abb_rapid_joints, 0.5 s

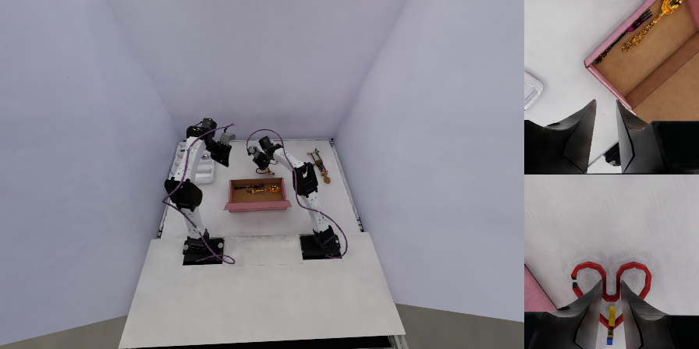R joints 29 141 122 -44 -18 -32, 475 -6 51, 24 48 -84, 90 -43 2, 20. L joints -11 112 122 -84 25 23, 368 181 242, 18 -45 -87, -61 -75 26, 22. Camera -167 16 957, 54 -3 -84, -3 -100 1
T_ROB_R: MoveAbsJ [28.7,140.9,122.2,-44.1,-17.6,-32.0], vmax, fine, tool0;
T_ROB_R: g_MoveTo 19.8;
T_ROB_L: MoveAbsJ [-10.7,112.1,122.0,-83.8,24.7,22.7], vmax, fine, tool0;
T_ROB_L: g_MoveTo 22.1;

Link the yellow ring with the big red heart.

T_ROB_R: MoveAbsJ [29.6,146.1,128.1,-46.8,-17.2,-31.5], vmax, fine, tool0;
T_ROB_R: g_MoveTo 0.0;
T_ROB_L: MoveAbsJ [-8.9,118.2,119.2,-81.7,27.7,54.1], vmax, fine, tool0;
T_ROB_L: g_MoveTo 23.5;
